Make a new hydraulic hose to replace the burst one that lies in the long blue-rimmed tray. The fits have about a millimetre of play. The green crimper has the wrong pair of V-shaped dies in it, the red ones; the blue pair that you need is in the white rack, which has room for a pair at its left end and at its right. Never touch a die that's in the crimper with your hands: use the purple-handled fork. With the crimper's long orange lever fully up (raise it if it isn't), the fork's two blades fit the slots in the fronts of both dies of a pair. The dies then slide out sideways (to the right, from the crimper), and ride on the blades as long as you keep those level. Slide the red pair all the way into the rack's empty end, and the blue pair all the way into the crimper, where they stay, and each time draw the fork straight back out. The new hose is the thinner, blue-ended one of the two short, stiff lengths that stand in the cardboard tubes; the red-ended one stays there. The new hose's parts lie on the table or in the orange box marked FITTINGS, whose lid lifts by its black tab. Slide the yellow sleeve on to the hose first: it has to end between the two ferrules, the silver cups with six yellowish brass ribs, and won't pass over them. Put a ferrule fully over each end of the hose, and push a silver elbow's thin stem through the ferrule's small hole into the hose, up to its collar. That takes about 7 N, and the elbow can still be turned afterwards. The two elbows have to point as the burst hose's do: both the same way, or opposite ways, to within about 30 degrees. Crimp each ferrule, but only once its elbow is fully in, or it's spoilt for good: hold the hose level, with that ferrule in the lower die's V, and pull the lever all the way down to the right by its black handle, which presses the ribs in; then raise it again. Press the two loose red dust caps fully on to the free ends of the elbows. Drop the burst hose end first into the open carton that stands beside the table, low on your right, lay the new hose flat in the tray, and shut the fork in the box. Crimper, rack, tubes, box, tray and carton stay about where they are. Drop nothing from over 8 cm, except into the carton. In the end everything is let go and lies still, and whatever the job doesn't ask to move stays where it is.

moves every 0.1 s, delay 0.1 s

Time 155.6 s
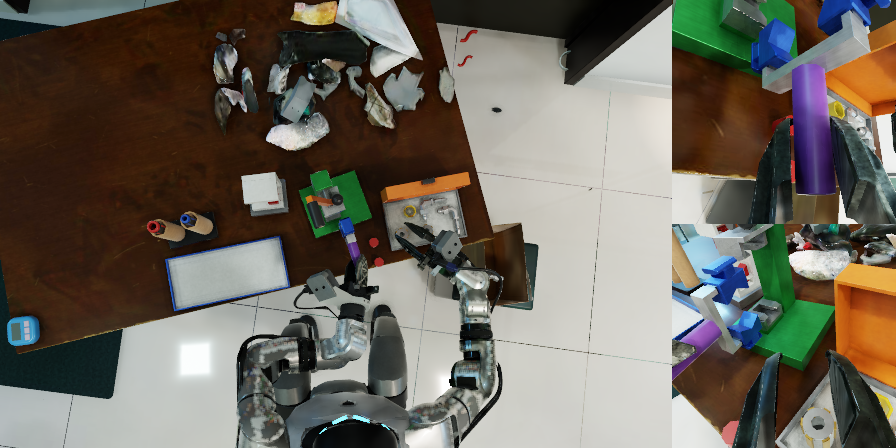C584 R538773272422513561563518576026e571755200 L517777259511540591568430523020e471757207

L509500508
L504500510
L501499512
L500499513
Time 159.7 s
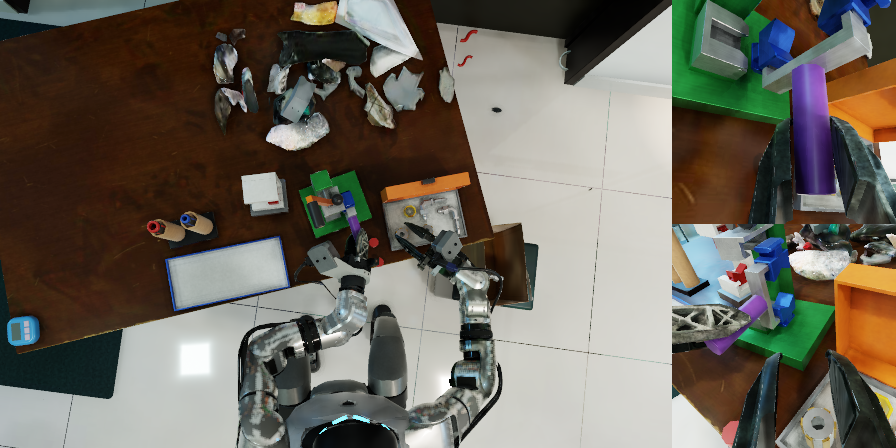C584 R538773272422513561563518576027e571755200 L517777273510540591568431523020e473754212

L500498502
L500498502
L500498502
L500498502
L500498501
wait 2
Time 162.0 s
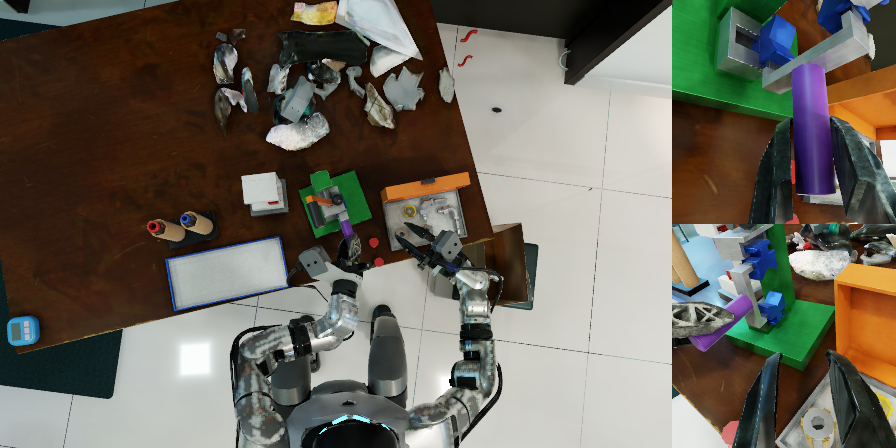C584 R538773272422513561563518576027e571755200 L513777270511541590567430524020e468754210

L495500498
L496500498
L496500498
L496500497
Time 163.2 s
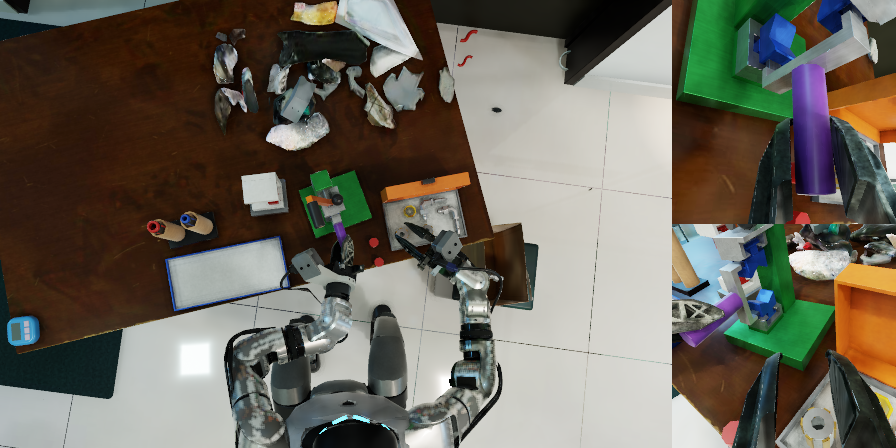C584 R538773272422513561563518576027e571755200 L509777269510541591567430524020e465754209

hold
hold
hold
L498501499
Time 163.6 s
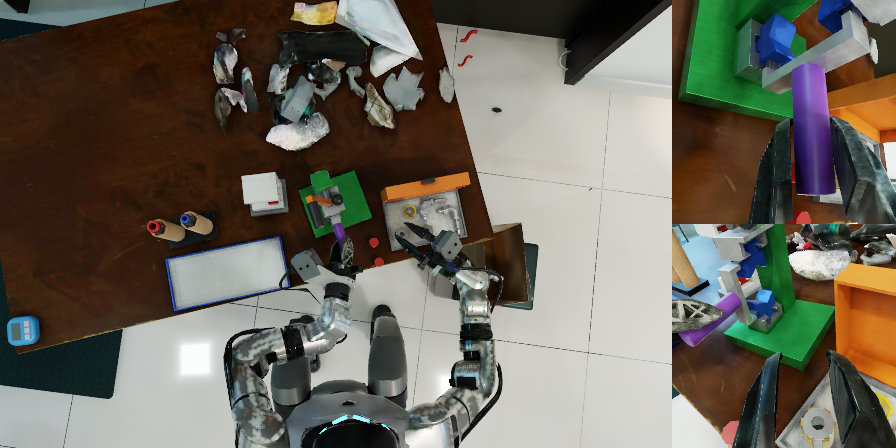C584 R538773272422513561563518576027e571755200 L509777269510541591567430524020e464754209

L497500500501499499490
L497501500
L496501500
L497501501
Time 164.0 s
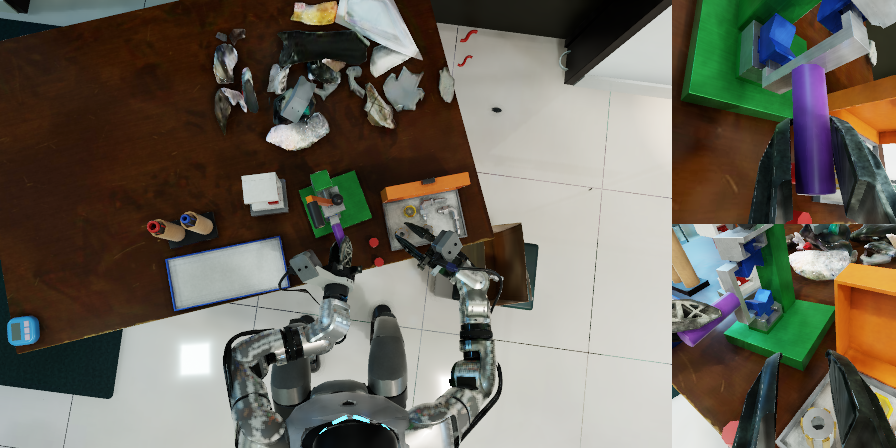C584 R538773272422513561563518576027e571755200 L508777269510540591566429524020e464755209

L498500500
L498500500
hold
L498500501
L498500501
L498501501
L498501501
hold
L498500501
L498500501
hold
L498500501
hold
L500501499
L501501497
L502501494
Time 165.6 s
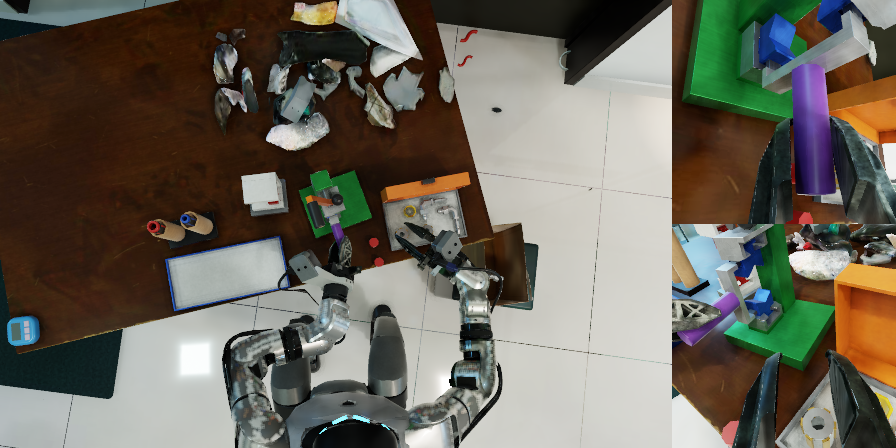C584 R538773272422513561563518576027e571755200 L508777269510540591566429524020e464755208

L504500491
L504500492
L504501492
L504501492
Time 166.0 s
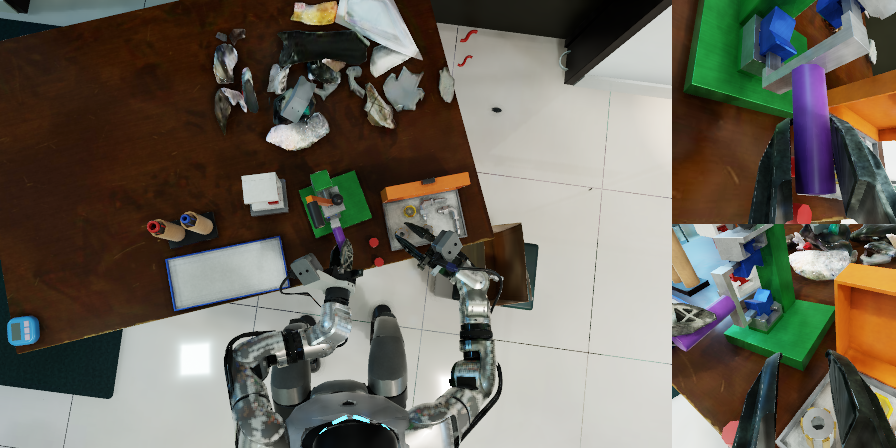C584 R538773272422513561563518576027e571755200 L509777267510540591566429524020e465755208

L504501491
L504501491
L504501492
L504501492
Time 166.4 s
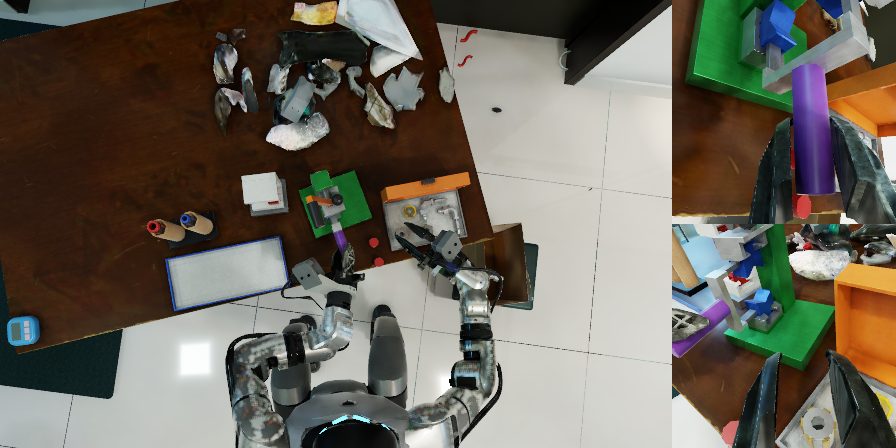C584 R538773272422513561563518576027e571755200 L510777265509540591566429524020e465756207

L503501493
L503501494
L504501494
L504501494
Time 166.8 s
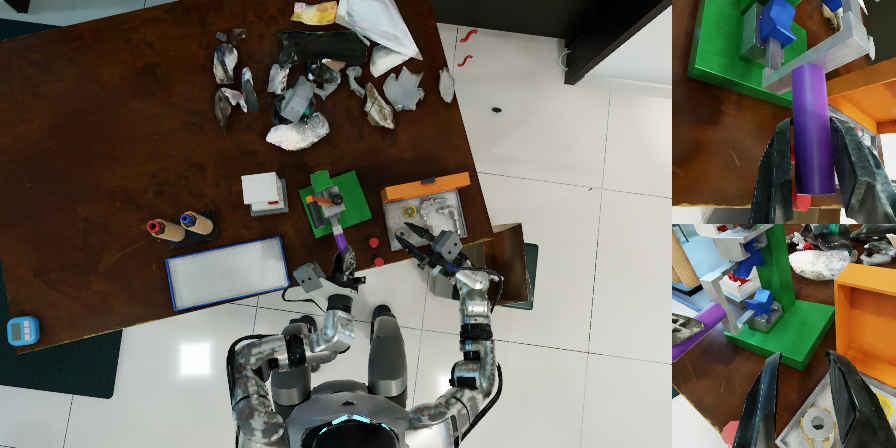C584 R538773272422513561563518576027e571755200 L510777263509540591566429524020e465756207

L503501494
L503501494
L503502493
L503502493
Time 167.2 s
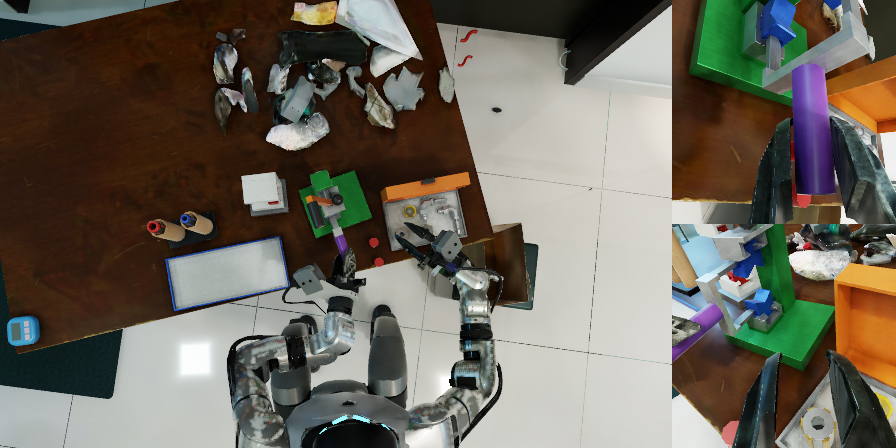C584 R538773272422513561563518576027e571755200 L510777262509539592566429524020e465757206

L503502493
L504502493
L505503493
L506503492
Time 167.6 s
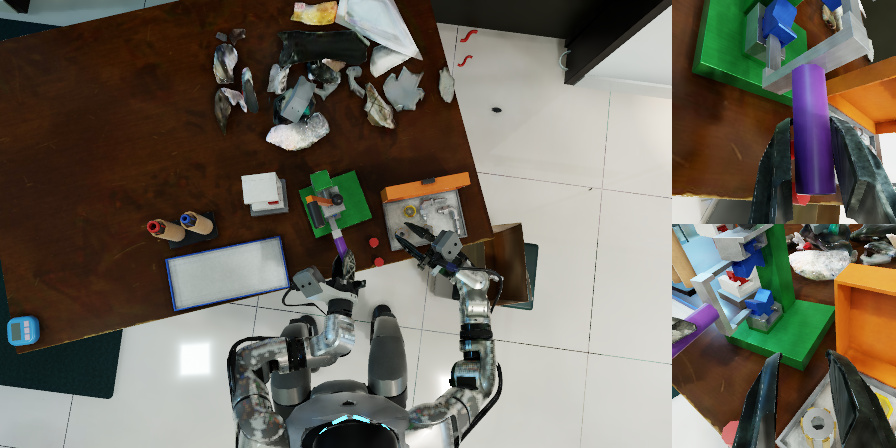C584 R538773272422513561563518576027e571755200 L510776261508539592565428524020e465757206

L506503492
L505503494
L505504495
L504504495
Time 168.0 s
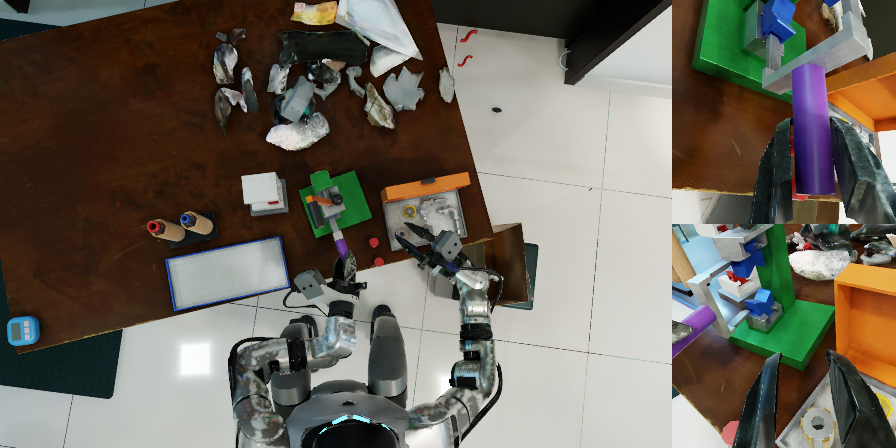C584 R538773272422513561563518576027e571755200 L510776261508539592565428524020e466757206

L504504495
L504504495
L504504496
L504504496
L503503497
L503502497
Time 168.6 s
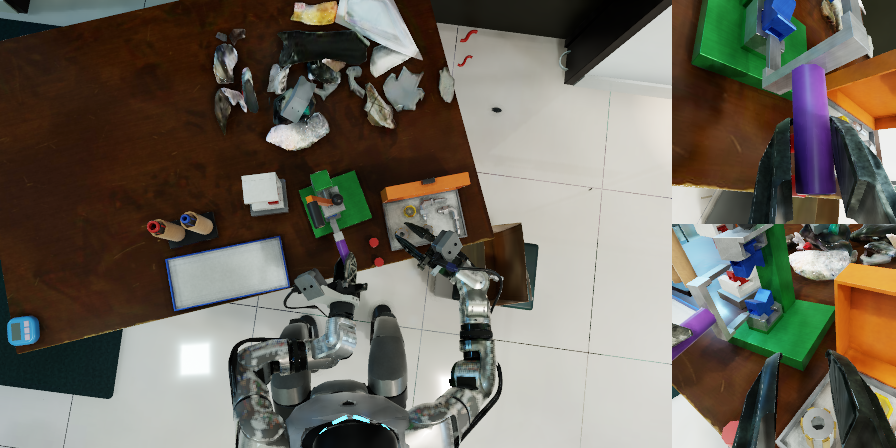C584 R538773272422513561563518576027e571755200 L511777260509539592566429524020e466757205

L503502497
L503502497
L503502497
L503502497
L502502498
L501501499
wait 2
L499501500501507503490
L498502499503514507490
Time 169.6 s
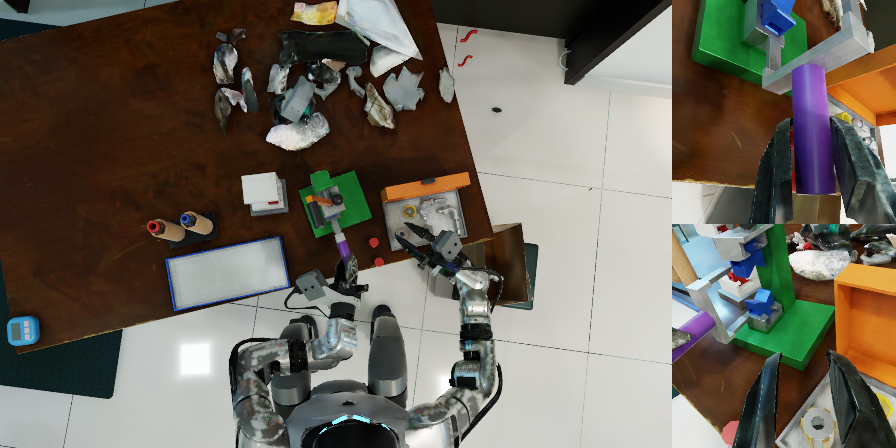C584 R538773272422513561563518576027e571755200 L512777259511539592567429522020e464756206

L499502498504519509490
L502502498504521509490
L502501499504520509490
L500502499504520510490
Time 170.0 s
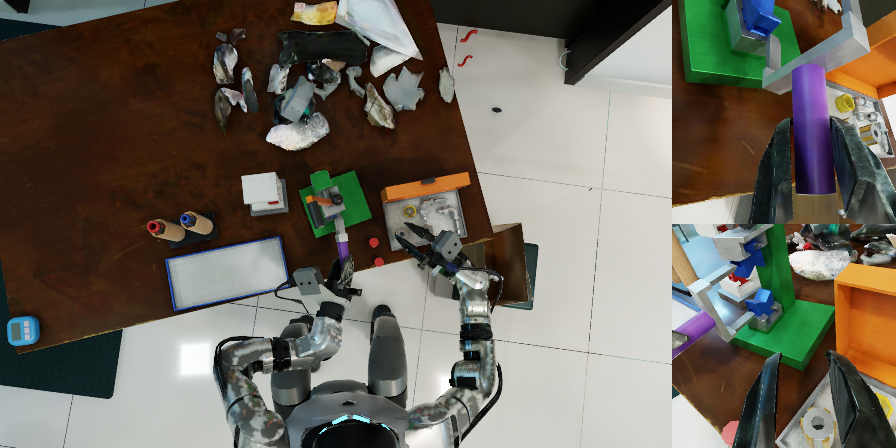C584 R538773272422513561563518576027e571755200 L510778259528536589578438501020e456752207

L499502499505518511490
L498502499506518512490
L498503500507517513490
L495503501507515514490
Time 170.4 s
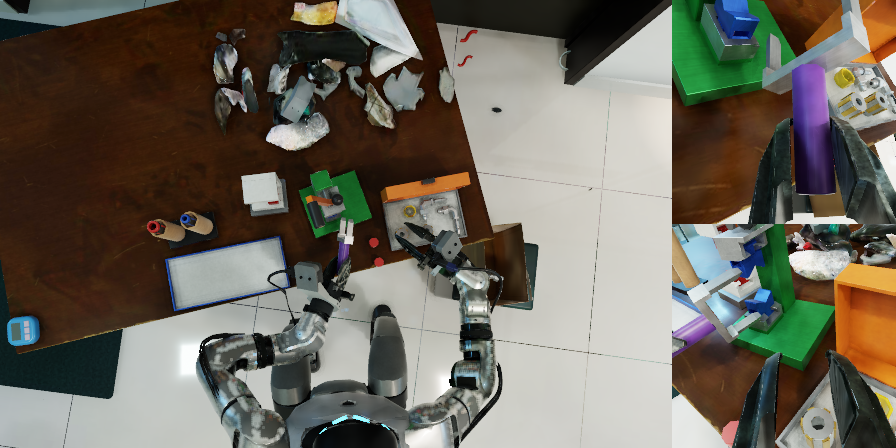C584 R538773272422513561563518576027e571755200 L510778259542535584584451478020e450747209

L494504501508514515490
L492504502509513516490
L492504503510513517490
L492504503510513517490
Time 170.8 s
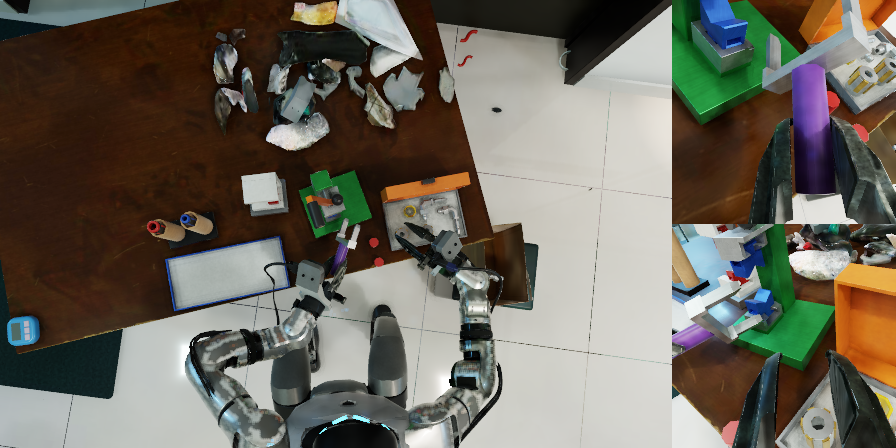C584 R538773272422513561563518576027e571755200 L508780258549536579586467461020e447742210

L491503504510512517490
L490504504510512517490
L490503504510512517490
L490504504510512518490
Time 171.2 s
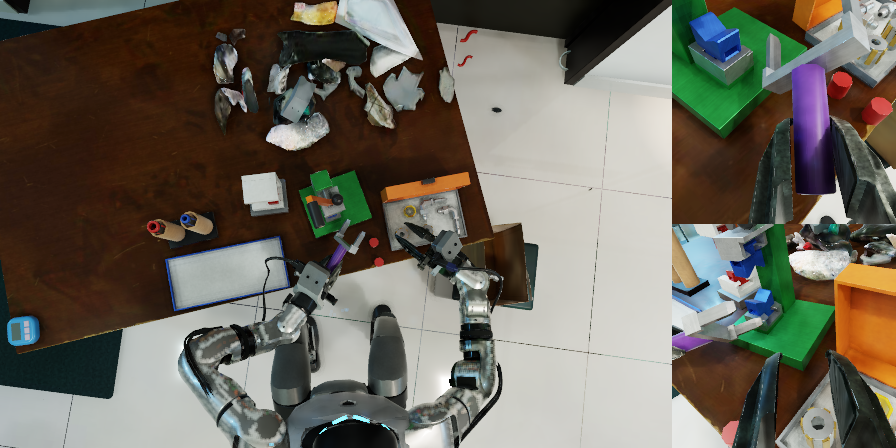C584 R538773272422513561563518576027e571755200 L506782258556538574581493442020e445738211

L490503505510512517490
L490504505511512517490
L489504505511512517490
L489504505511512518490
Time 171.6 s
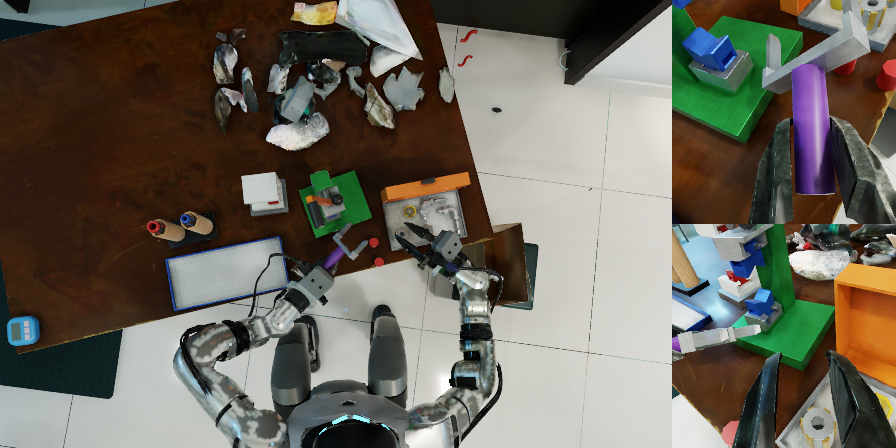C584 R538773272422513561563518576027e571755200 L504784257560542568569515429020e444734213

L488503506510511518490
L488503506510511517490
L488504506510511517490
L488504506511512517490
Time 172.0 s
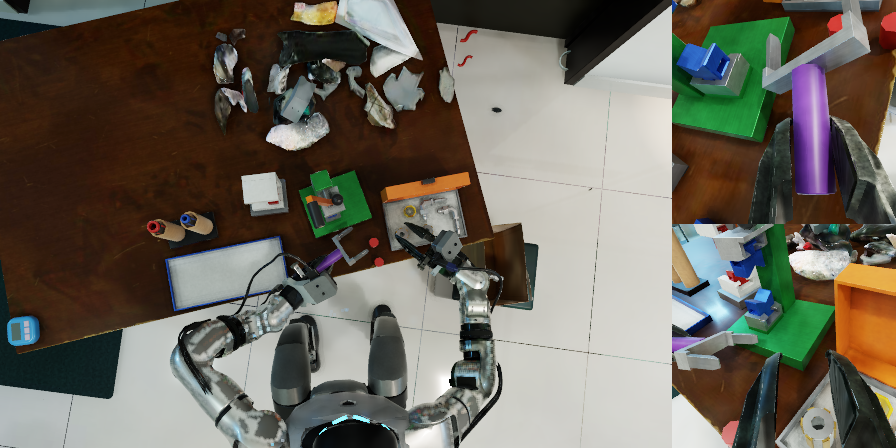C584 R538773272422513561563518576027e571755200 L502786257562547562551536422020e444731214

L488504507510511516490
L488503507509509515490
L490501508507505510490
L491501507506503507490
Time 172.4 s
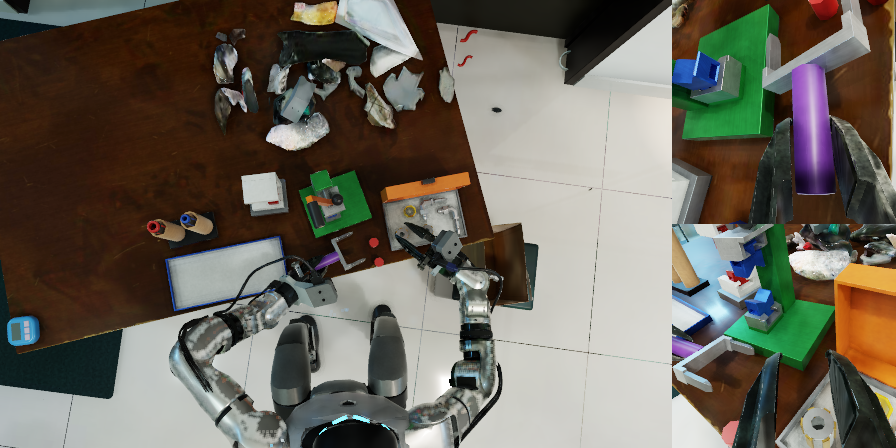C584 R538773272422513561563518576027e571755200 L499789256562552558532551420020e444729215

L492501508505502506490
L493501508505502506490
L493500508505502506490
L494499508504501504490
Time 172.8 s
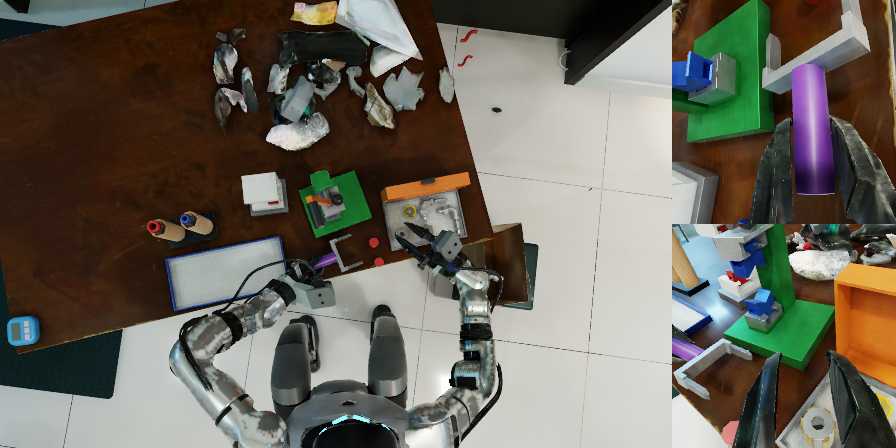C584 R538773272422513561563518576027e571755200 L498790256562554557525555420020e445728216

L495498509503499502490
L496499509503498501490
L496499509503498501490
L496500509502498500490
